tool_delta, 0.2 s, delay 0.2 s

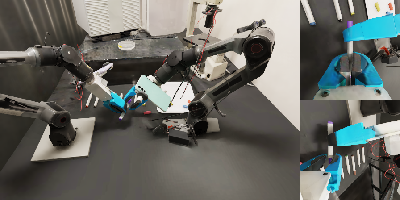R -101 510 606, -68 73 6, -70 -67 23, 26. L -117 502 558, 56 82 9, 81 -53 -26, 10. Camera 569, -1 62 78, 100 1 0

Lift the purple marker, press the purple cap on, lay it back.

R456458431521496493501 L541483506523500494490
